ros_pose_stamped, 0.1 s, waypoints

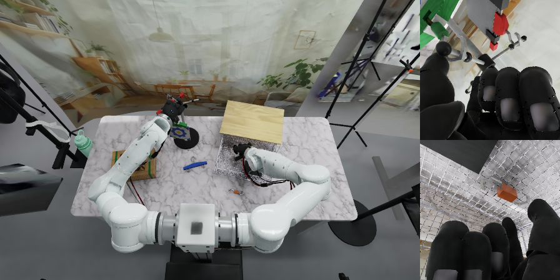R 489 -188 82, -10 55 -83, -98 7 16, 29, tips 0 -125 193, 17 -152 190, 11 -119 113, 15 -111 103, 21 -115 96. L 586 144 367, 43 -1 -90, 88 -24 42, 48, tips -40 127 203, -31 178 203, -11 118 119, -7 115 105, 2 117 92. Camera -141 -50 1289, 52 2 -85, 2 -100 -1
right_pose: {position: {x: 0.4886, y: -0.1881, z: 0.0821}, orientation: {x: -0.636, y: 0.715, z: 0.247, w: 0.151}}
right_gripper: {position: 0.0287}
right_thumb: {thumb_x: 0.0001, thumb_y: -0.1248, thumb_z: 0.1928}
right_index: {index_x: 0.0174, index_y: -0.1523, index_z: 0.1902}
right_middle: {middle_x: 0.0105, middle_y: -0.1191, middle_z: 0.1134}
right_ring: {ring_x: 0.0147, ring_y: -0.1112, ring_z: 0.1030}
right_little: {little_x: 0.0209, little_y: -0.1148, little_z: 0.0962}
left_pose: {position: {x: 0.5856, y: 0.1439, z: 0.3666}, orientation: {x: 0.768, y: 0.602, z: 0.170, w: 0.139}}
left_gripper: {position: 0.0482}
left_thumb: {thumb_x: -0.0401, thumb_y: 0.1273, thumb_z: 0.2031}
left_index: {index_x: -0.0307, index_y: 0.1775, index_z: 0.2034}
left_middle: {middle_x: -0.0112, middle_y: 0.1181, middle_z: 0.1190}
left_ring: {ring_x: -0.0072, ring_y: 0.1145, ring_z: 0.1053}
left_little: {little_x: 0.0019, little_y: 0.1173, little_z: 0.0921}

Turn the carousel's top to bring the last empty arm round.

right_pose: {position: {x: 0.4879, y: -0.1872, z: 0.0812}, orientation: {x: -0.635, y: 0.716, z: 0.247, w: 0.150}}
right_gripper: {position: 0.0285}
right_thumb: {thumb_x: -0.0004, thumb_y: -0.1242, thumb_z: 0.1930}
right_index: {index_x: 0.0177, index_y: -0.1514, index_z: 0.1896}
right_middle: {middle_x: 0.0106, middle_y: -0.1191, middle_z: 0.1135}
left_pose: {position: {x: 0.5912, y: 0.1830, z: 0.3659}, orientation: {x: 0.766, y: 0.604, z: 0.160, w: 0.148}}
left_gripper: {position: 0.0504}
left_thumb: {thumb_x: -0.0390, thumb_y: 0.1277, thumb_z: 0.2030}
left_index: {index_x: -0.0300, index_y: 0.1766, index_z: 0.2033}
left_middle: {middle_x: -0.0112, middle_y: 0.1181, middle_z: 0.1189}
